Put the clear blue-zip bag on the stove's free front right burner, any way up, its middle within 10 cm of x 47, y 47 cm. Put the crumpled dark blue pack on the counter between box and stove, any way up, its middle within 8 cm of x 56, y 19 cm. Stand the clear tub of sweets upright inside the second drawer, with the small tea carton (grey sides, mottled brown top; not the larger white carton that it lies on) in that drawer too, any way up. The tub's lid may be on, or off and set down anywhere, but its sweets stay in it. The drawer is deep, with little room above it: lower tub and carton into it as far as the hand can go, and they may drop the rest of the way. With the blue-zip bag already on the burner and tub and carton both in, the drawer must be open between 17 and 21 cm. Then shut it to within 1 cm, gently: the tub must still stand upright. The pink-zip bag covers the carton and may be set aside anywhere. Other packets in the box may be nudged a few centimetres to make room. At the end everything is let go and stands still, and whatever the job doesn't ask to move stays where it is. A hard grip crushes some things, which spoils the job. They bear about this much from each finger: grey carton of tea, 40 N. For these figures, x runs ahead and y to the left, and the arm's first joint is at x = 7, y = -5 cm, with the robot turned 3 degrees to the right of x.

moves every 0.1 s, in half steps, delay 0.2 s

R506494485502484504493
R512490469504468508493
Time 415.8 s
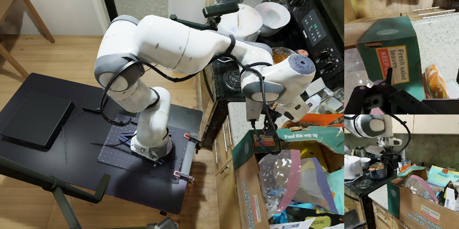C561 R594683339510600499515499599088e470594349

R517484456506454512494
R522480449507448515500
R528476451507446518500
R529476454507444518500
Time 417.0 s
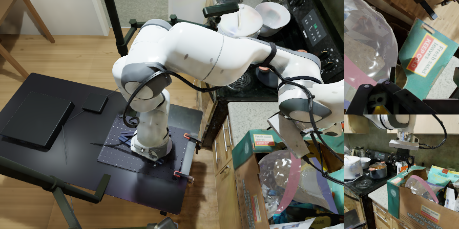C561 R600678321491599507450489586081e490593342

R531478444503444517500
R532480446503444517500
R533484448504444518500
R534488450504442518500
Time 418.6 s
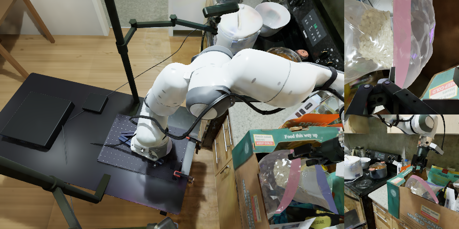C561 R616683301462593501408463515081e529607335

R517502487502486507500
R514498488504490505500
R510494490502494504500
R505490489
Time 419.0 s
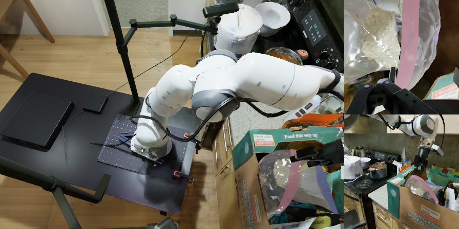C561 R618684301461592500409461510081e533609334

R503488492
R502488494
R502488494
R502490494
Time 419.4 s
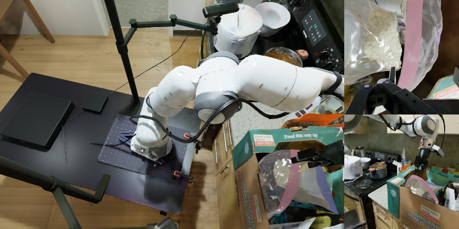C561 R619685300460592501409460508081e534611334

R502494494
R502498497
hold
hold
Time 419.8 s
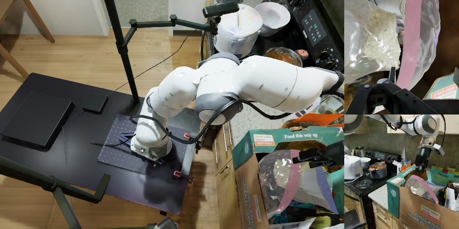C561 R619683299459591500409459507081e535611333

hold
hold
hold
hold
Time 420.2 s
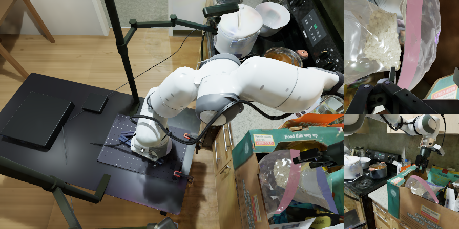C561 R620683299459591500409459507081e535612333

R489522502
R479542502500498500500
R472560502
R470566500
R470558500498496496500
R476536502499496494500
R478526503500496493500
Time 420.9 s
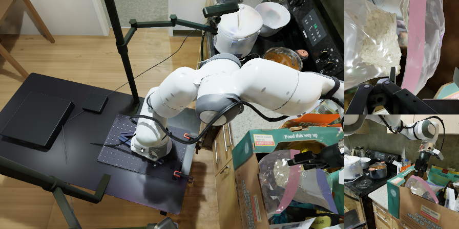C561 R617691299457590500410457506081e535612333

R479520505500498493500
R479520505499498492500
R480522503499498492500
R482522504499498494500
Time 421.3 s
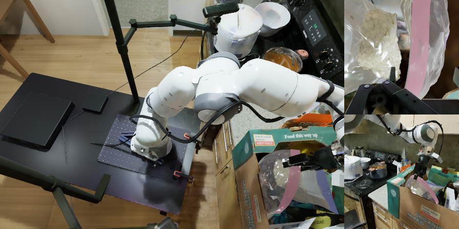C561 R615695299456590500410456505081e534611333

R482522504499498494500
R483522503499498494500
R486518502500498493500
R488512503500500493500
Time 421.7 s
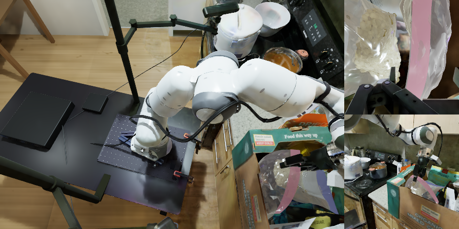C561 R614697299456590499410456505081e533610334

R490506503500500493500
R490504503500500493500
R492502504500500493500
R492504504500500493500
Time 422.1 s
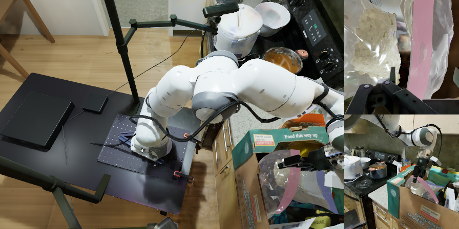C561 R613699299456590499410456505081e533610334

R491504506
R489504505
R492506504
R496506502
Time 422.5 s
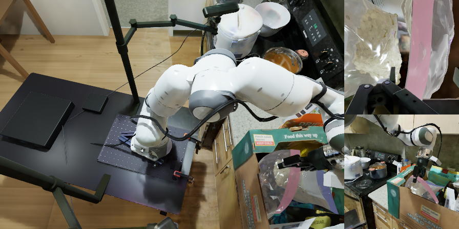C561 R613699299459591499409459504081e531608334

R499506502
R503504500
R504500501
R504500501
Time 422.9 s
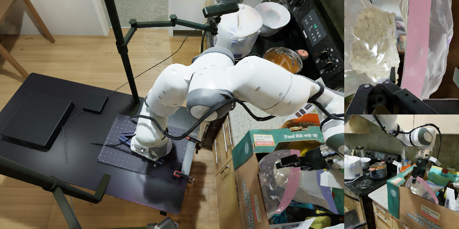C561 R611699299459591499409459504081e529607334

R504500501
R504500501
R506498499
R506498499
R506498499
R504500501
R504500501
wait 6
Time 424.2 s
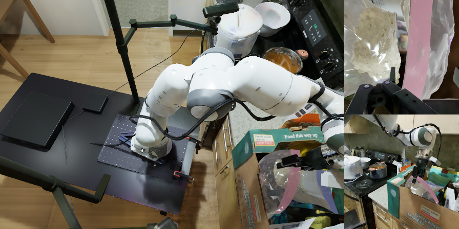C561 R612699299460592499409460504081e529607334

hold
R497498500
R496498502
R493496502499500512460
R489496502499500519460
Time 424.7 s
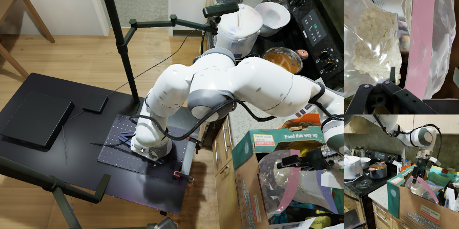C561 R613700299460592499409460504081e530608334

R491496499498500526460
R495498496496500529460
R485482484495498531460
R474464471493498530460
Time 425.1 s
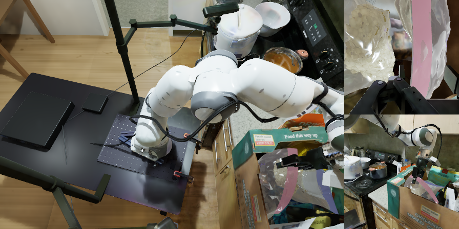C561 R610698300452588501412452504053e533610333

R472450460492496524461
R470444453492496521469
R471428452492494514477
R476414455494494508491
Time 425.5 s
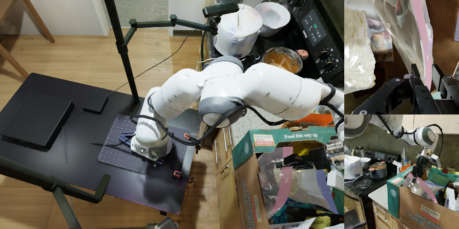C561 R604693299438579502421438505017e538614332

R478386466496494499494
R480366473494496491494
R479344482494496474495
R475326490494496461495
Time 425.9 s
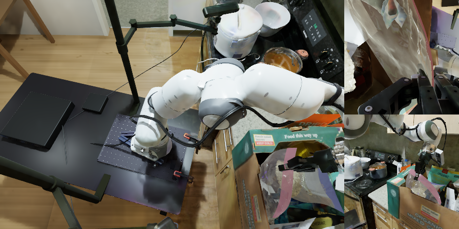C561 R601683295435576502424435505006e537614332

R471318499494496451495
R472364502496496462495
R470372510498498459495
R474396533499496457495
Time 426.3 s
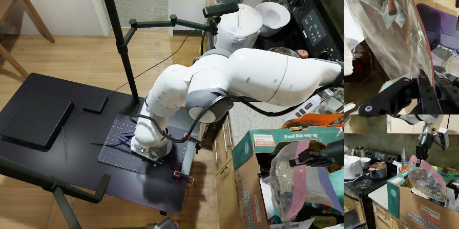C561 R600660294449586500414449505006e527606333

R478402553500492453495
R482432576501490458495
R484462593501488468495
R489490601499488477495
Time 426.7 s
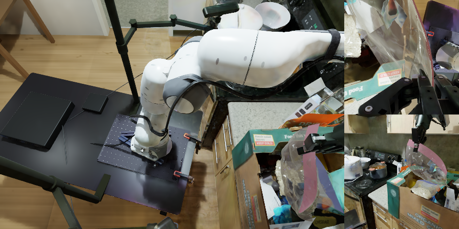C561 R597642299466594501406466503006e514599336

R494510580499492484495
R498516578499492484495
R498516578499494484495
R498512588500492483495
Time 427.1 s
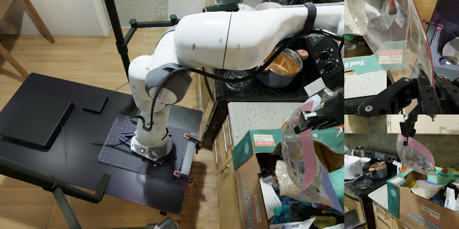C561 R596637313475597501403475496006e503595340

R496508574499494484495
R495506578499494482495
R495506581499494482495
R497506589500494480495
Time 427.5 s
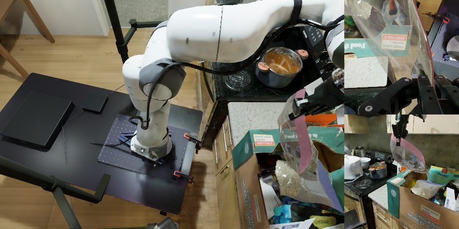C561 R596638325479598501403479491006e498594343

R496506574500496483495
R497506575500494483495
R498506578500494483495
R499506586501494481495
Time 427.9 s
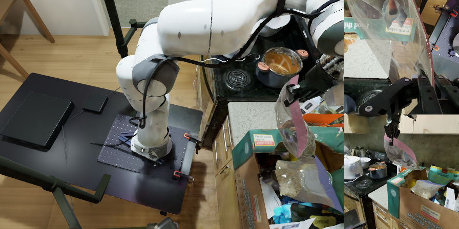C561 R596639338483599502402484486006e492593345

R499506573500496483495
R499506576500494483495
R499506579501494481495
R501506587503492480495
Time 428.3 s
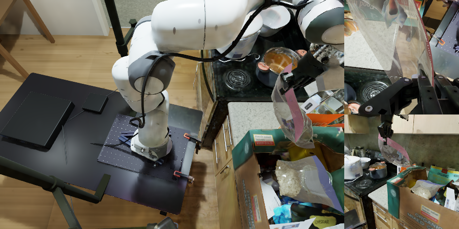C561 R596639350487599503403488481006e489593346

R500504572501496481495
R499504573501496481495
R499504576501494481495
R500504584501494481495
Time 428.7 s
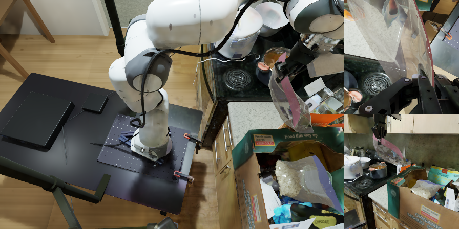C561 R596639361492600504403493476006e486593348

R501504573502494484495
R502504566502496484495
R503504554502498484495
R503502547502498484495
